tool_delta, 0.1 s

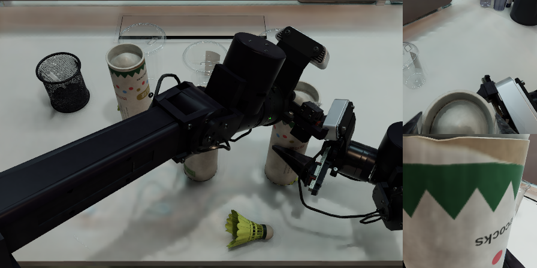R 144 586 428, -88 4 47, 47 -1 88, 64. L 144 480 426, 64 50 59, 68 -1 -73, 66. Camera 702, -1 81 59, 100 1 0

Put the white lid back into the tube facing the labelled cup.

R500500500500500500459 L496500501500498500459
